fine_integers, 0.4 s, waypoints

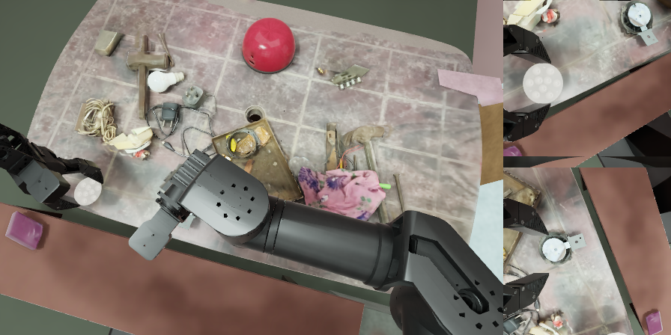R 339 2 102, 4 19 -98, 37 91 19, 64. L 291 255 71, -6 -16 -98, -89 46 -2, 69. Camera 270 -168 761, 25 8 -97, 25 -97 -1
33903,218,10195,6008,30649,3029,6421,29054,25500,7146,15506,-25698,1625,6905

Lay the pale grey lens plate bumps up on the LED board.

34561,-1530,13195,4349,29536,9607,7106,31934,17692,11227,15036,-21852,5930,5642
